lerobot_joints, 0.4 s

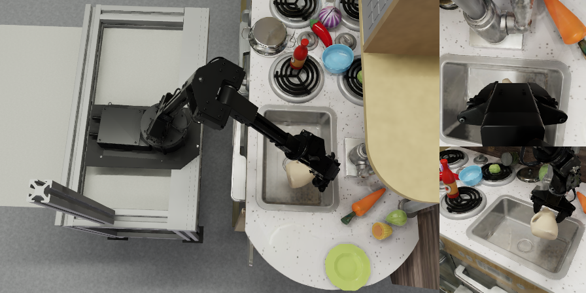R joints -16 22 19 22 42 -34, 352 -58 107, 22 17 -96, 10 -98 -15, 44. Camera 142 -277 1019, -2 27 -96, 100 8 0
{"j1.pos": -16.0, "j2.pos": 22.0, "j3.pos": 18.7, "j4.pos": 21.5, "j5.pos": 41.6, "j6.pos": -34.2, "grip.pos": 87}

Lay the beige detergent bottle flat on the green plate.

{"j1.pos": -16.1, "j2.pos": 21.0, "j3.pos": 18.4, "j4.pos": 21.4, "j5.pos": 41.8, "j6.pos": -34.7, "grip.pos": 76}
